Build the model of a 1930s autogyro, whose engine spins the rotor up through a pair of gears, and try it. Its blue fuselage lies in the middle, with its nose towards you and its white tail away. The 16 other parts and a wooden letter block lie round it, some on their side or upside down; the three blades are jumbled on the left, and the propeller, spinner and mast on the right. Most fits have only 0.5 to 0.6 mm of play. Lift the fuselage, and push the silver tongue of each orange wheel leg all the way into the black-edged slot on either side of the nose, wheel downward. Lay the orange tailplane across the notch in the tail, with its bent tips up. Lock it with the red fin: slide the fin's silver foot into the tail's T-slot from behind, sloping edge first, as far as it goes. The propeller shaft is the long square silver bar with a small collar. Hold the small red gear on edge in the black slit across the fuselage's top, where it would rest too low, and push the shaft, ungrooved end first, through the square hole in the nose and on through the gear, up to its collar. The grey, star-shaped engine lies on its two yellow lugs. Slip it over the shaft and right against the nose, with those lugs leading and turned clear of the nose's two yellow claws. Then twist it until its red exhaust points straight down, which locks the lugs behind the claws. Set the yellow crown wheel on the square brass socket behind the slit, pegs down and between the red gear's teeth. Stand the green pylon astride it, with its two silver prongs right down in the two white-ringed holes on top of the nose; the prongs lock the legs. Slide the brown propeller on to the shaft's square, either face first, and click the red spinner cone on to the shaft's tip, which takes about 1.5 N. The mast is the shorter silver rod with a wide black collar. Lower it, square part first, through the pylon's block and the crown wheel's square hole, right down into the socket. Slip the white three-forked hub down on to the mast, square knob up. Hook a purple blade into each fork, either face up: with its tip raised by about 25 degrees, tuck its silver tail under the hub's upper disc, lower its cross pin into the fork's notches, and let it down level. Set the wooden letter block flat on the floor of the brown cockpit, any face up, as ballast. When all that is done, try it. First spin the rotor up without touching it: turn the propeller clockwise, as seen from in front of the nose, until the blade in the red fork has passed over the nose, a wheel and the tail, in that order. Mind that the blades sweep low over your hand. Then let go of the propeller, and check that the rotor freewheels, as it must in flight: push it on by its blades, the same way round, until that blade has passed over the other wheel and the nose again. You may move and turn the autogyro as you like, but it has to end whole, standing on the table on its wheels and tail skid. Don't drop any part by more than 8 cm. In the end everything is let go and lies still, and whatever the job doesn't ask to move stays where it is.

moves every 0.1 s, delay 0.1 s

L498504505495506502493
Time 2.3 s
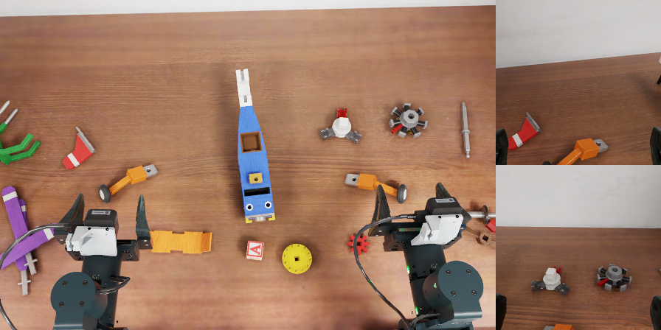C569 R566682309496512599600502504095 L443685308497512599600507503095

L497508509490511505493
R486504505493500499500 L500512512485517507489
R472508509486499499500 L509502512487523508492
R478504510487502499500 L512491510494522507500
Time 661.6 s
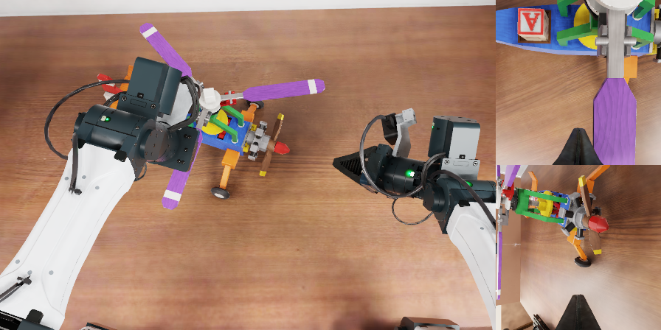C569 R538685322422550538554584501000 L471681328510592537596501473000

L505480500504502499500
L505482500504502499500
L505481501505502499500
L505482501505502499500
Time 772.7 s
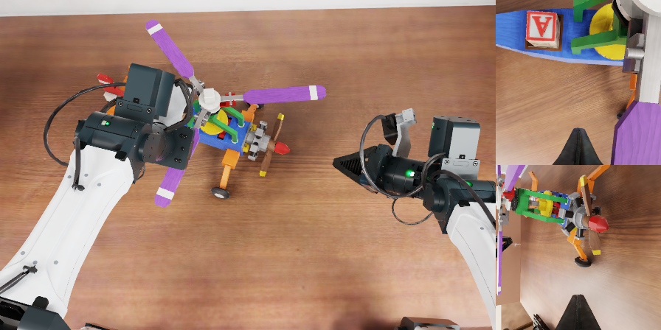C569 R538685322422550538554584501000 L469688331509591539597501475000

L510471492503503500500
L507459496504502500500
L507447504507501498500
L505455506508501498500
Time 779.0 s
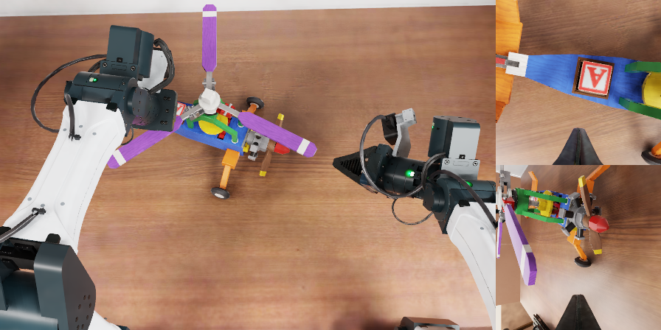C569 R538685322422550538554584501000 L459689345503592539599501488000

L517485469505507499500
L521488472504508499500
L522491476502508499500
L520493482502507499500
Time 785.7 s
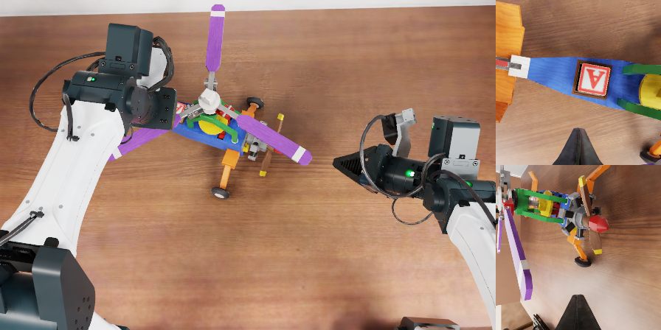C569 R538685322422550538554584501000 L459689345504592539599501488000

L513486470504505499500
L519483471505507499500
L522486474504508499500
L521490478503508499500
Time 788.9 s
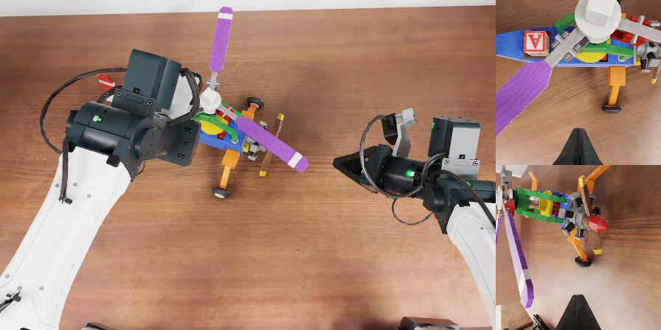C569 R538685322422550538554584501000 L472674329511590542596501471000

hold
hold
L491490510500497500500
L483480520500494500500
L479485530501492499500
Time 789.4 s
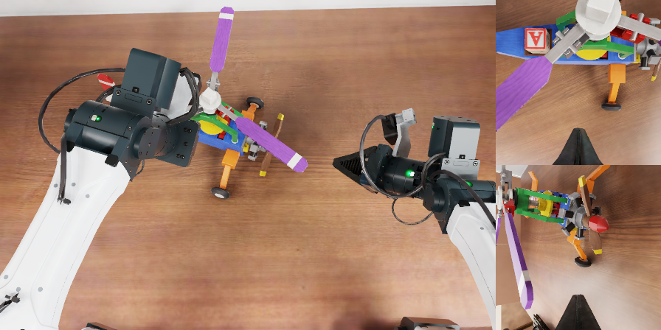C569 R538685322422550538554584501000 L471670330511590542596501473000

L479502531499492500500
L482515524496493500500
L486514520497495500500
L489513517499496500500
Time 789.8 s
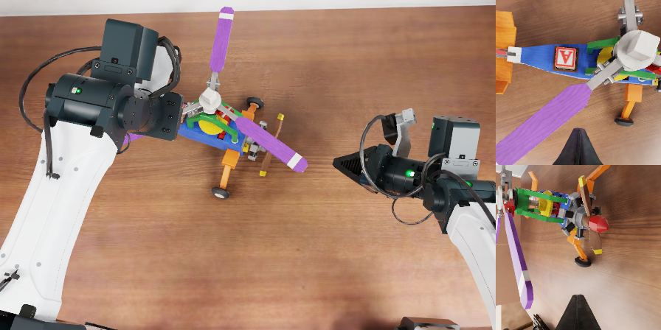C569 R538685322422550538554584501000 L465670337507590542598501481000

L492512515499497499500
L493514513
L493516512498498500500
L494515512499498500500
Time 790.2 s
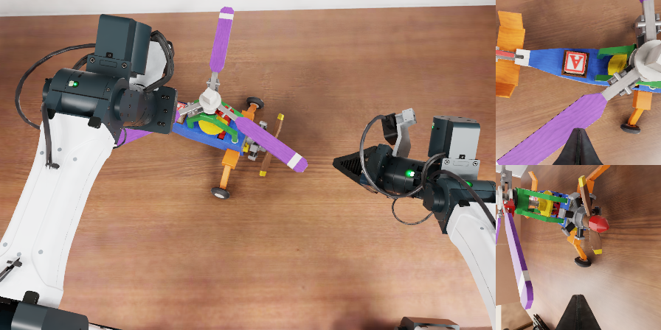C569 R538685322422550538554584501000 L463670340506590544599501484000

L493517510498498500500
L492520509497497500500
L493520507496498500500
L495520504495499500500
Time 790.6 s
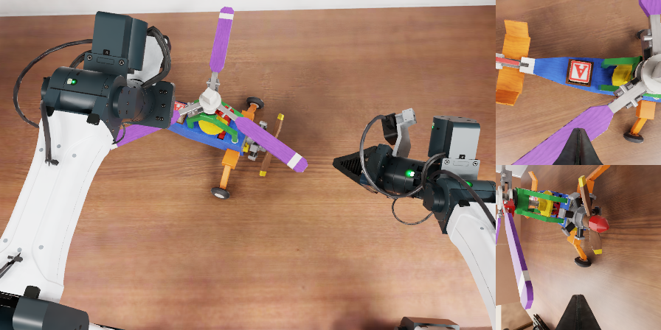C569 R538685322422550538554584501000 L462670342506589546599501485000

L496519503495499500500
L497518502496499500500
L497518502496499500500
L497518502496499500500
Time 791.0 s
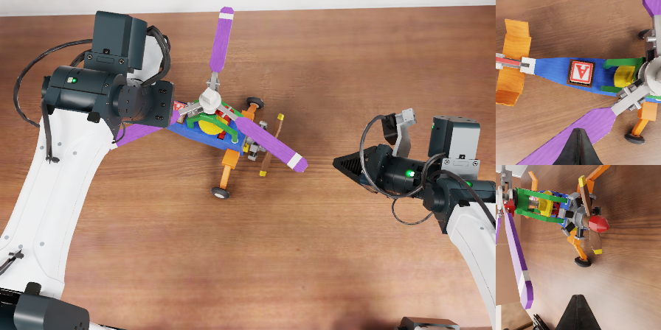C569 R538685322422550538554584501000 L462671342506589546599501485000

L497515501496499500500
L498510501
L499504500
hold
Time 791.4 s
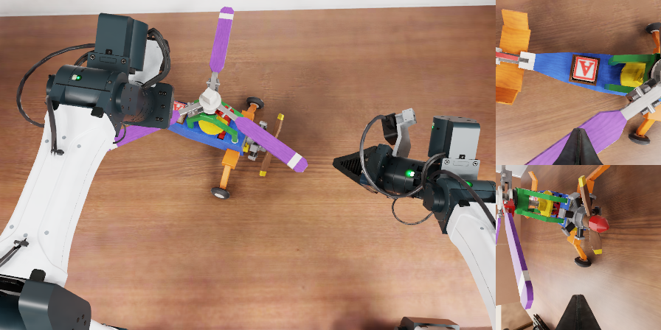C569 R538685322422550538554584501000 L461675343505590543599501486000

hold
hold
hold
L499490509
L497481517500499500500
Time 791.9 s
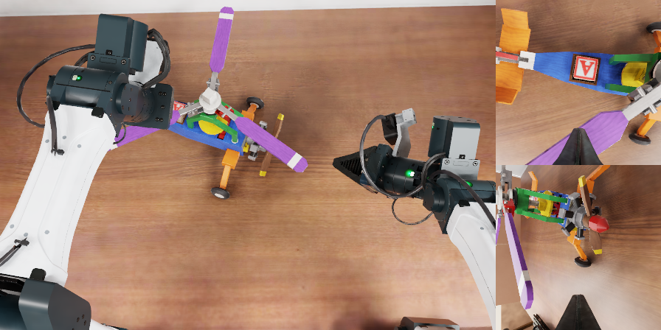C569 R538685322422550538554584501000 L460676343504591542599501487000

L498493520
L500508518503499499500
L501520510
L500530501
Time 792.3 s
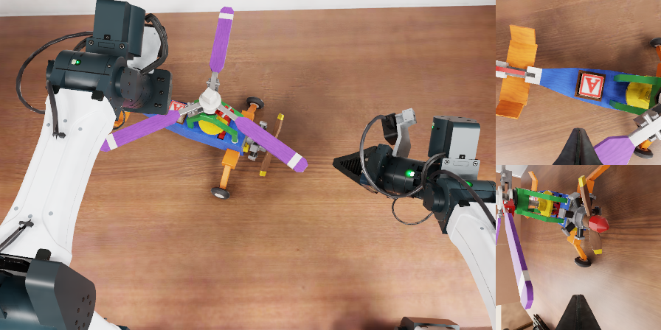C569 R538685322422550538554584501000 L460675349504590544599501488000

L501529494
L501524489
L504512480499502500500
L507500473501504500500
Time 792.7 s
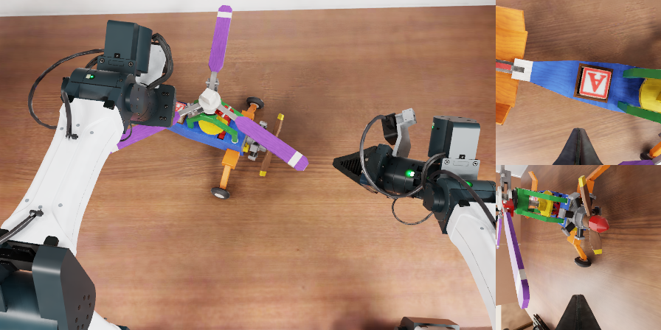C569 R538685322422550538554584501000 L459687347503591541599501488000

L513489469503506499500
L519484470505507499500
L523487473504508499500
L522491477503508499500
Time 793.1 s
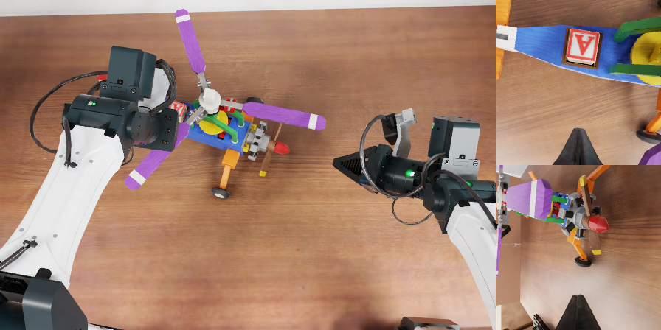C569 R538685322422550538554584501000 L463687336506591540599501483000

L519492482502507499500
L518492485502507499500
L518491487503507499500
L518491487502507499500
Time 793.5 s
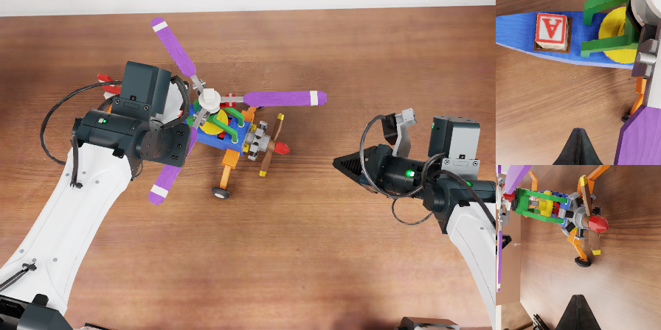C569 R538685322422550538554584501000 L468687331508591540597501477000

L515481490502506499500
L512472492502504499500
L509459496503503499500
L508447503506502498500
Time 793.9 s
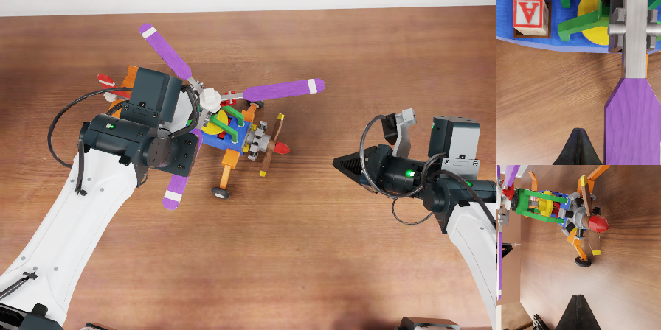C569 R538685322422550538554584501000 L470686328509593536596501474000

L507457505507502498500
L506472503506502498500
L506483500504502499500
L505484500504502499500
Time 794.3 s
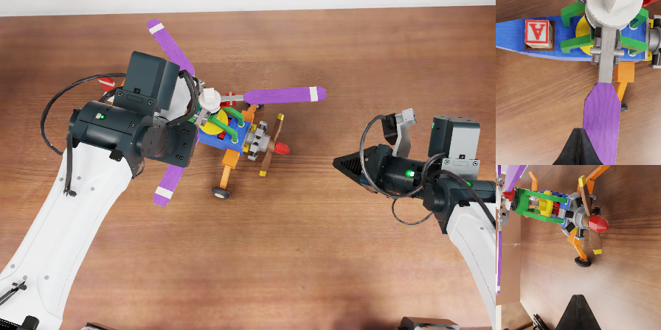C569 R538685322422550538554584501000 L470678329509592538596501473000

L505484500504502499500
L505484500504502499500
L504485500504501499500
L502489500503501499500
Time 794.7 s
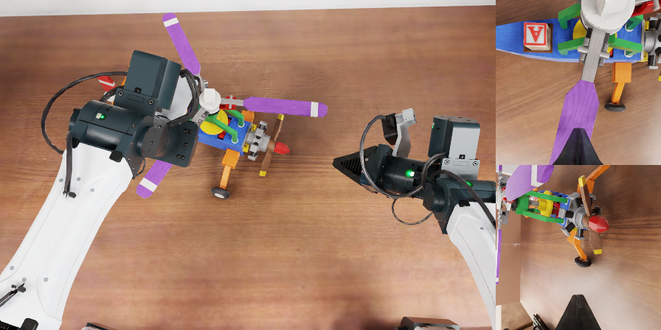C569 R538685322422550538554584501000 L472676329510591540596501472000

L501494500
hold
hold
hold
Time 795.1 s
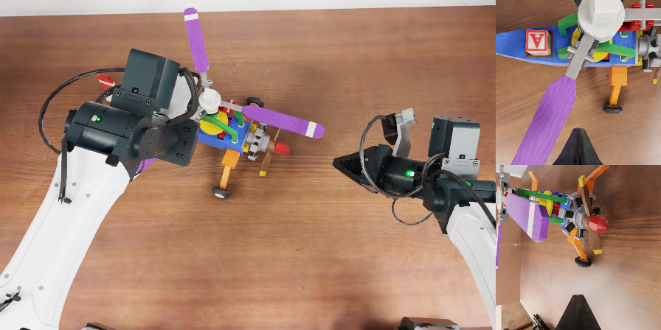C569 R538685322422550538554584501000 L472674329511590542596501472000

hold
hold
hold
hold
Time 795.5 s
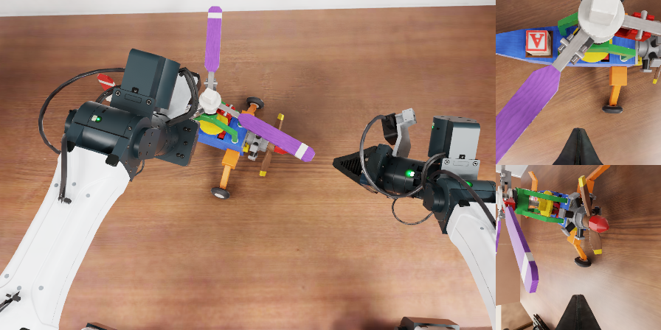C569 R538685322422550538554584501000 L472674329511590542596501472000

hold
hold
hold
hold
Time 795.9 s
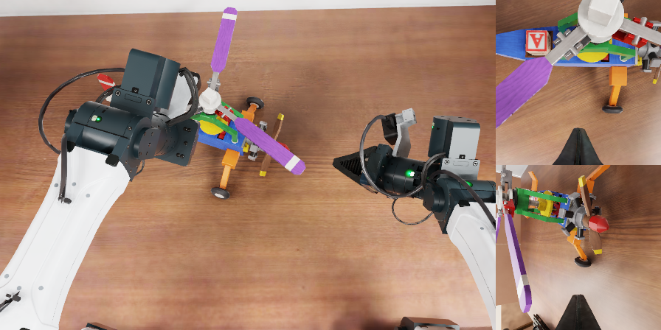C569 R538685322422550538554584501000 L472674329511590542596501472000

hold
hold
L492490509500497500500
L483480518500494500500
L480487526501492500500
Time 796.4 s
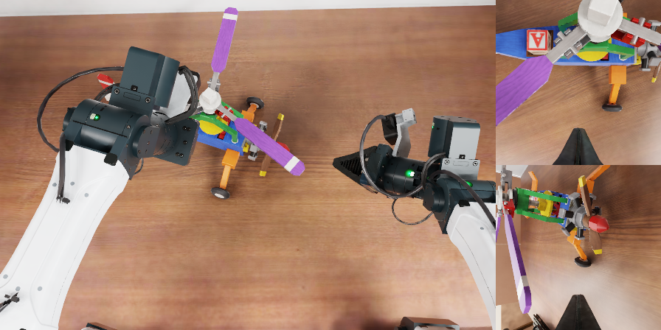C569 R538685322422550538554584501000 L471671329511590542596501472000

L478502526499492500500
L481513520497493501500
L484512517498494500500
L487511514499495500500
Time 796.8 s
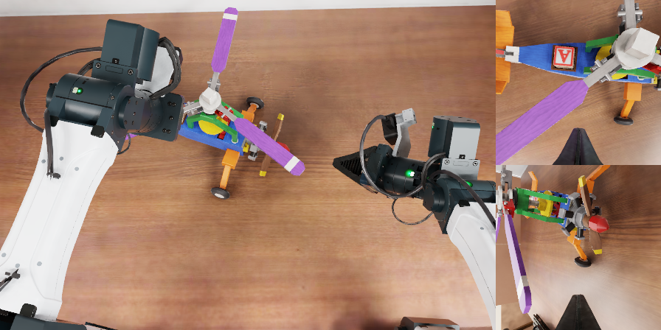C569 R538685322422550538554584501000 L466670336508590542598501480000

L490510513500496500500
L492512512500497500500
L492513510499497500500
L491515508499497500500
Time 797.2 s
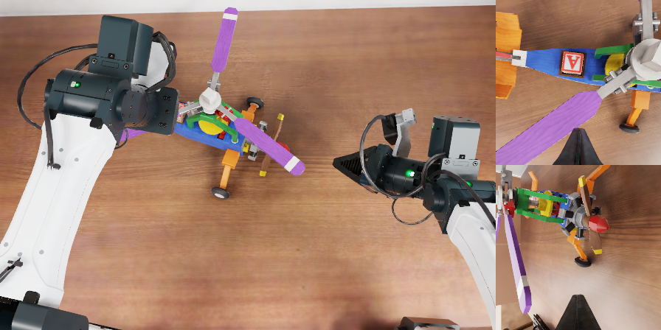C569 R538685322422550538554584501000 L464671339507590544598501482000

L491517507498497500500
L491519506497497500500
L493520502496497501500
L494519501496498501500
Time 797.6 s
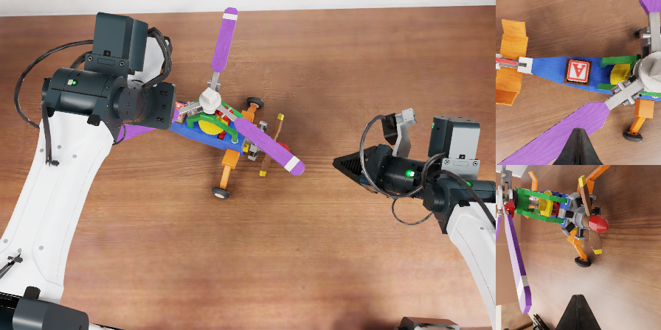C569 R538685322422550538554584501000 L462671342507589546599501484000

L494518500496498501500
L495517499496498501500
L495518499496498501500
L495518499496498501500
L495514499496498501500
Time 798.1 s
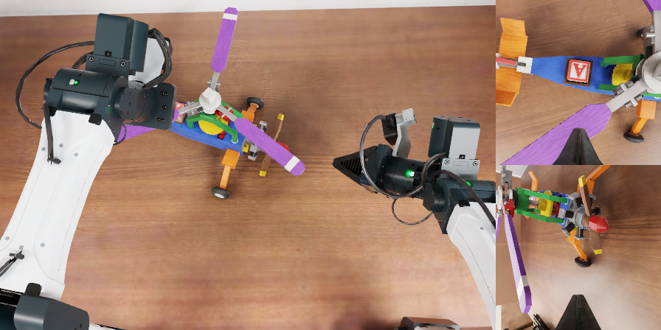C569 R538685322422550538554584501000 L462672342506589545599501484000

L496508500498498500500
L497503500
L498501500
hold
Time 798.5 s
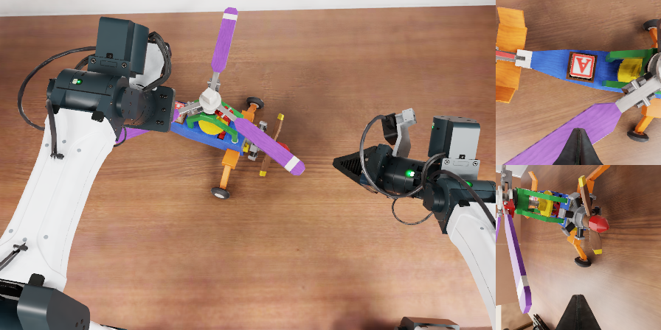C569 R538685322422550538554584501000 L461675341505590542599501485000

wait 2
L498489511
L496479521500498500500
L496491525
L498509523503498500500
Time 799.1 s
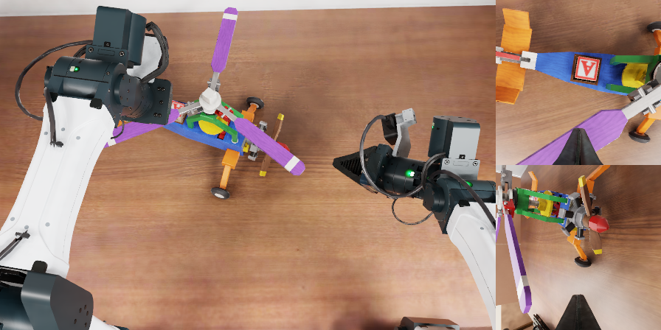C569 R538685322422550538554584501000 L460674346504591541599501487000

L500522513
L500531504
L500530495
L501526490
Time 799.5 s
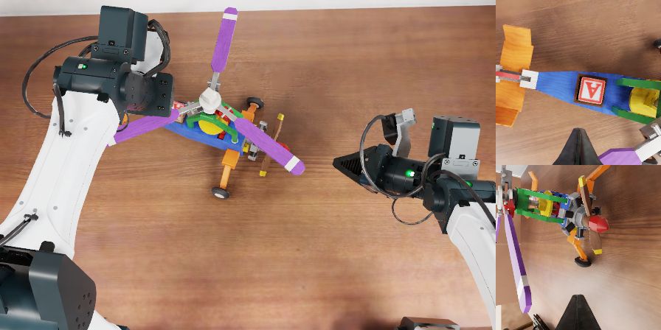C569 R538685322422550538554584501000 L460680349505590544599501488000

L503515480499502500500
L506503472500503500500
L511491468502505499500
L517485469504507499500
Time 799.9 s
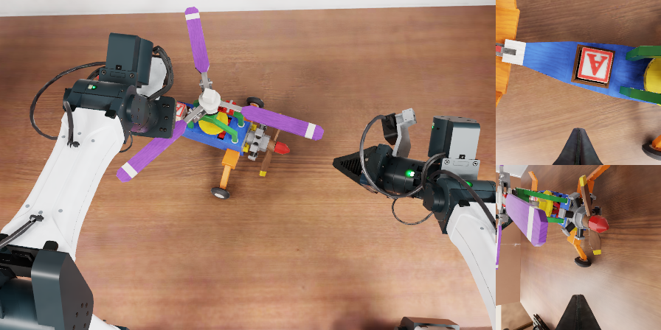C569 R538685322422550538554584501000 L459689343504592539599501488000

L521487472504508499500
L522491476503508500500
L520492482503508500500
L518493485503507500500
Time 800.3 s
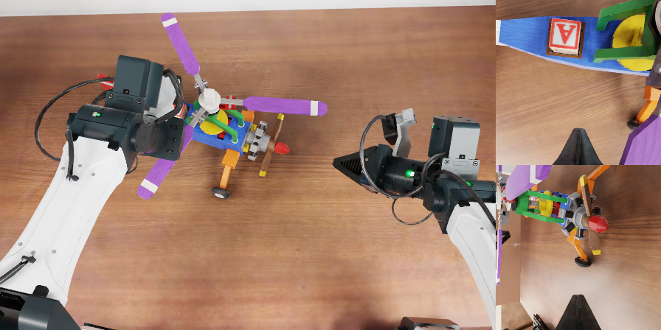C569 R538685322422550538554584501000 L466687333507591540598501480000

L517492487503506499500
L517491488502506499500
L515481491502506499500
L512473492502505499500
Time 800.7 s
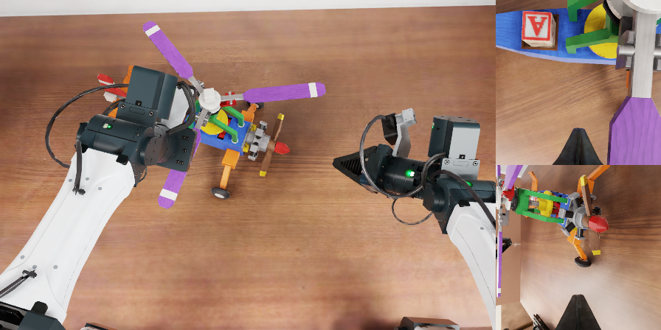C569 R538685322422550538554584501000 L470687330510592539597501474000

L509460496503503499500
L508447503506502498500
L507456505507502498500
L506471504506502498500
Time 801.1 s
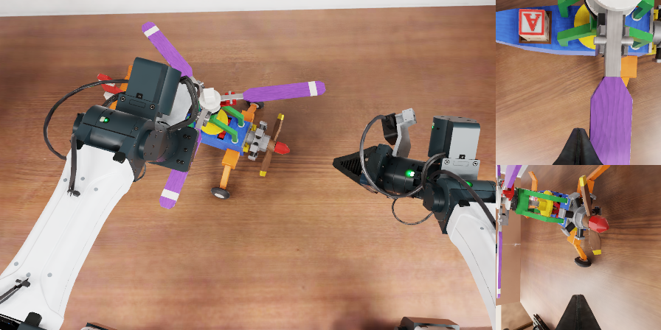C569 R538685322422550538554584501000 L471678329510592538596501473000

L505483500504502499500
L505484500504502499500
L505484500504502499500
L505484500504502499500
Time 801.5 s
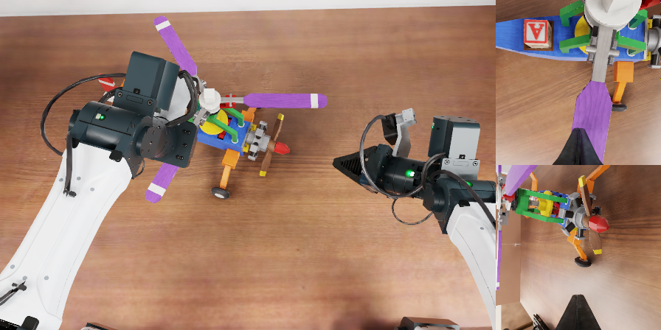C569 R538685322422550538554584501000 L471678329510592539596501473000

L504485500504501499500
L502489500
L501495500
hold
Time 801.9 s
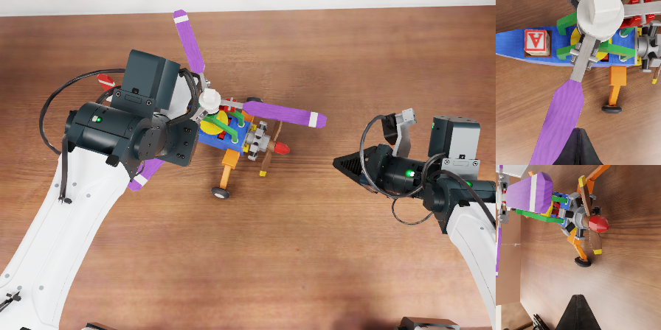C569 R538685322422550538554584501000 L472674329512590542596501472000

hold
hold
hold
hold
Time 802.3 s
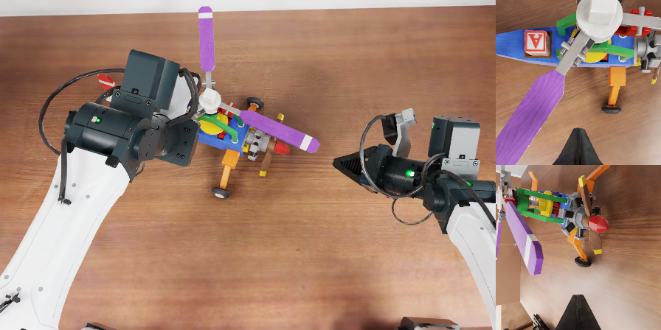C569 R538685322422550538554584501000 L472674329512590542596501472000

hold
hold
hold
hold
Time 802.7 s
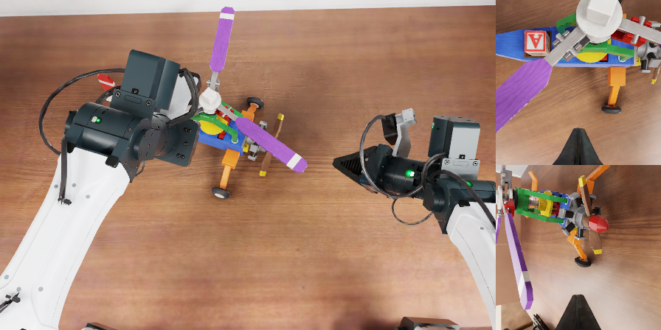C569 R538685322422550538554584501000 L472674329512590542596501472000

hold
hold
hold
hold
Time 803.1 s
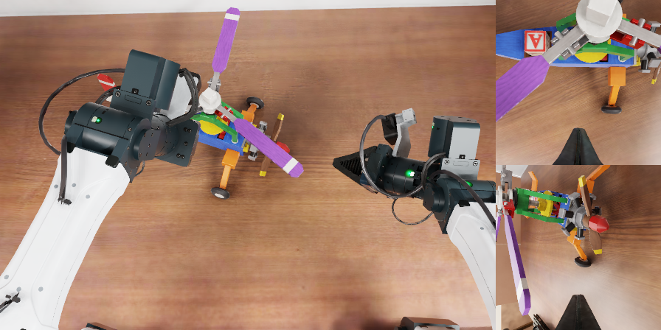C569 R538685322422550538554584501000 L472674329512590542596501472000

L492490509500497500500
L483479518500494500500
L479486527501492500500
L478501527500492500500
L481512521497494501500
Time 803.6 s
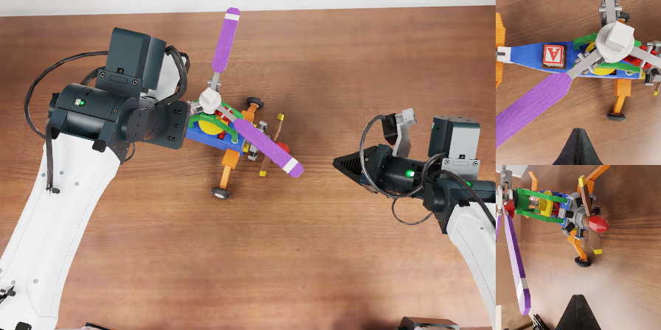C569 R538685322422550538554584501000 L467668334509589544598501478000

L485511519498495500500
L488510516499496500500
L490510513500497500500
L492511511
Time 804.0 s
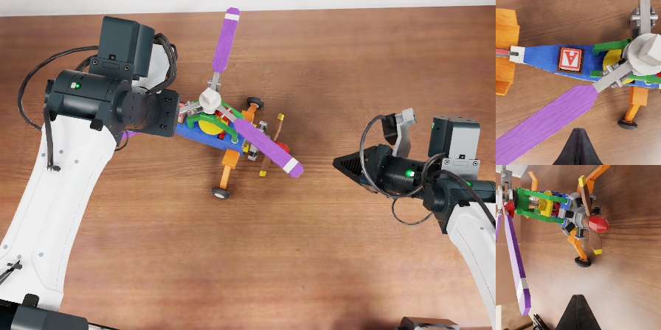C569 R538685322422550538554584501000 L464671338507590542598501482000

L492512510499497500500
L492514508498497501500
L491516508498497501500
L491516508498497500500
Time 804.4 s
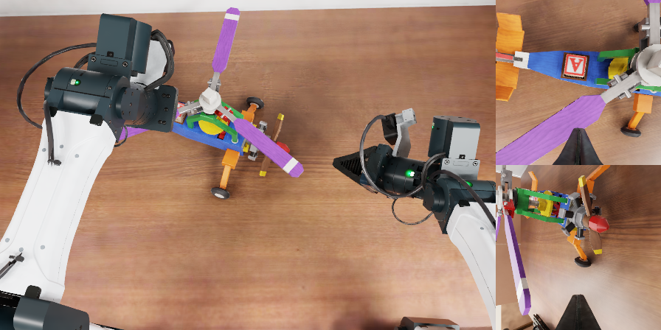C569 R538685322422550538554584501000 L463672341507590544599501484000

L492515505498498500500
L494515502497498500500
L495515500497499501500
L495515500496499501500
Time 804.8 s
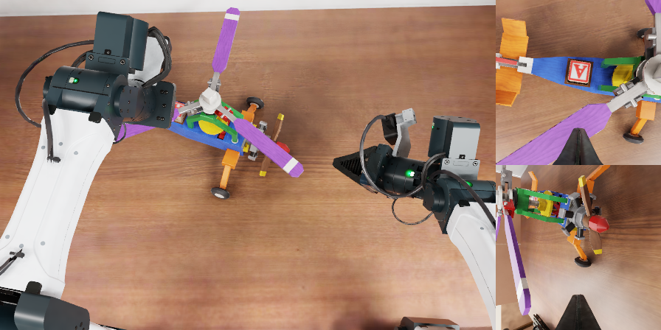C569 R538685322422550538554584501000 L462671342506589545599501485000

L495516500496499501500
L495515500496499501500
L496514499497499501500
L497509499
L499504500
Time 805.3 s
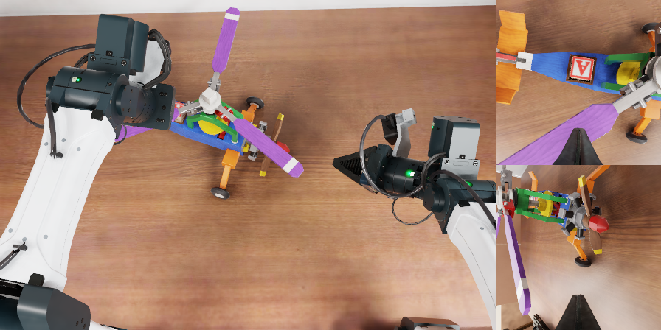C569 R538685322422550538554584501000 L461675342506590543599501486000

hold
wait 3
L498489511
L496479523500498500500
L496491527
